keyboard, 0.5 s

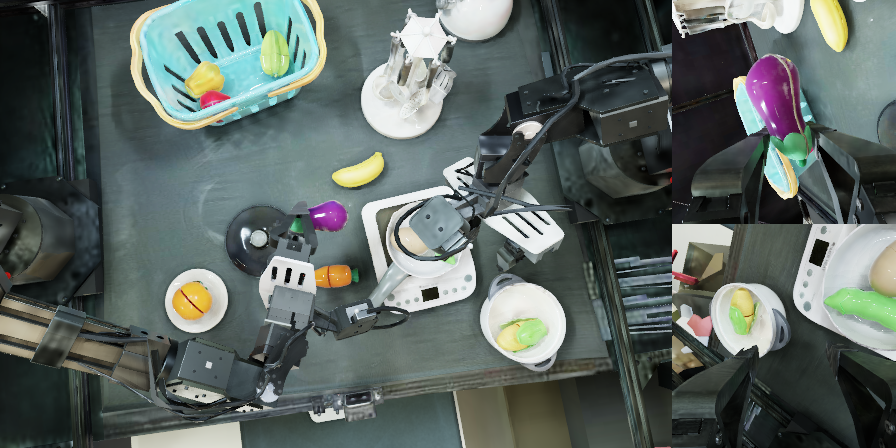R 202 569 44, 10 85 -51, -48 49 72, 52. L -46 555 87, 18 45 87, -18 89 -42, 27. Camera 712, 0 99 14, 100 0 0

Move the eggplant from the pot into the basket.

R> d63 f36 s86 i11 e4 j2 z6 L> a55 r16 w123 k22 q13 l6 x5
